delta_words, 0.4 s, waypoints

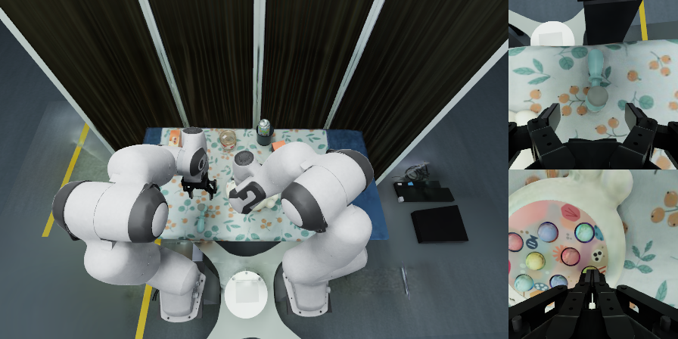R -29 1117 474, 1 100 0, 4 0 -100, 1. L -219 1061 443, -3 93 -38, -100 0 7, 73. Camera 1191, 0 88 48, 100 -1 0

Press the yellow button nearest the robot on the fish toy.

R right 1 down 9 away 2 tipaway 0 close 1 L tipaway 0 open 1
